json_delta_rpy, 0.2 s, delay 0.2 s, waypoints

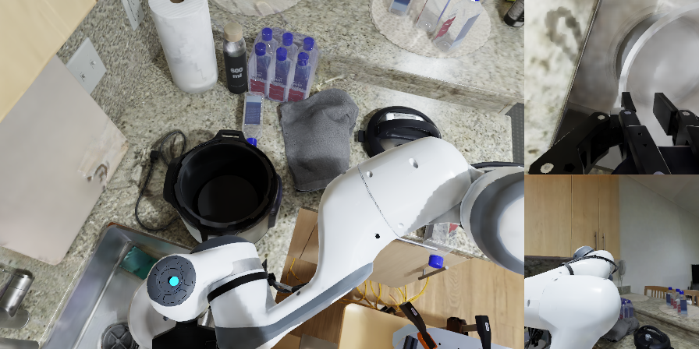R 641 -39 189, 3 3 -100, 95 32 3, 26. Camera 485 -5 1014, 11 -44 -89, -96 -27 1

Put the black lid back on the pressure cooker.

{"arm": {"position": {"x": -59.5, "y": -47.6, "z": 120.0}, "rotation": {"roll": -1.8, "pitch": 1.3, "yaw": 1.1}, "grip": 0.36}}
